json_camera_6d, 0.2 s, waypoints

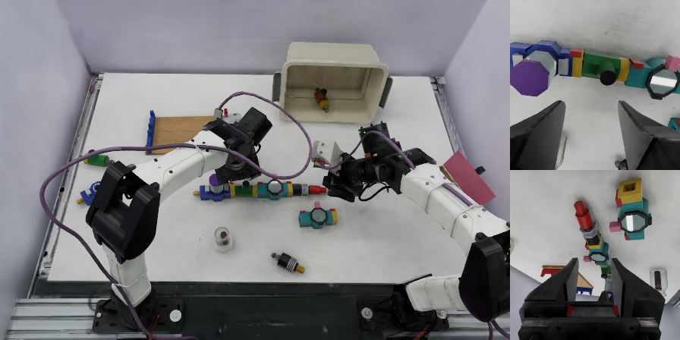R 189 35 949, -60 14 79, -26 90 -36, 42. L -43 18 981, -6 12 99, 96 -25 9, 50. Camera 954, 1 -52 -85
{"right": {"position": [0.189, 0.035, 0.949], "rotation": [0.758, 0.421, 0.498, -0.260, 0.896, -0.360], "gripper": 0.042}, "left": {"position": [-0.043, 0.018, 0.981], "rotation": [-0.257, -0.961, 0.105, 0.964, -0.248, 0.092], "gripper": 0.050}}

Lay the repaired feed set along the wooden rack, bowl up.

{"right": {"position": [0.226, 0.063, 0.946], "rotation": [0.801, 0.321, 0.505, -0.051, 0.877, -0.478], "gripper": 0.042}, "left": {"position": [-0.032, 0.005, 0.982], "rotation": [-0.129, -0.991, -0.046, 0.990, -0.131, 0.043], "gripper": 0.050}}
